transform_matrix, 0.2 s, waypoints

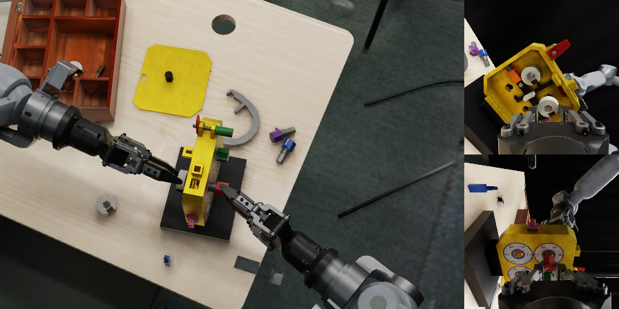R 387 165 135, 29 96 -1, -1 2 100, 19. L 376 243 140, 3 -97 -22, -48 -21 85, 34. Camera 108 33 1015, 35 15 -92, 40 -92 0
right matrix: -0.956 -0.015 0.292 0.387 0.292 0.016 0.956 0.165 -0.019 1.000 -0.011 0.135; gripper: 0.019
left matrix: 0.874 -0.485 0.025 0.376 -0.087 -0.208 -0.974 0.243 0.477 0.850 -0.224 0.140; gripper: 0.034

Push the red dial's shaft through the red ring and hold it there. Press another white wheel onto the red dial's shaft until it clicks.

right matrix: -0.954 -0.071 0.292 0.386 0.293 0.005 0.956 0.168 -0.069 0.997 0.016 0.135; gripper: 0.000
left matrix: 0.874 -0.486 0.026 0.376 -0.087 -0.208 -0.974 0.243 0.479 0.849 -0.224 0.140; gripper: 0.000
